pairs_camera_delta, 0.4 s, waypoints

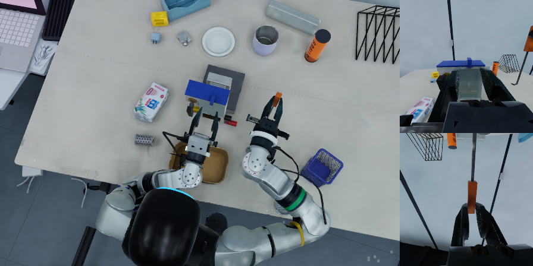R 184 -77 897, 36 -88 32, -93 -34 11, 13. L 22 -50 958, 27 -96 10, 96 26 -8, 35. Camera 1130, 0 -28 -96

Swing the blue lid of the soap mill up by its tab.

R: position x=+0 y=+0 z=+0 grip=-13 | L: position x=+3 y=-15 z=+0 rotation rx=-0.8 ry=+0.1 rz=-0.1 grip=-1
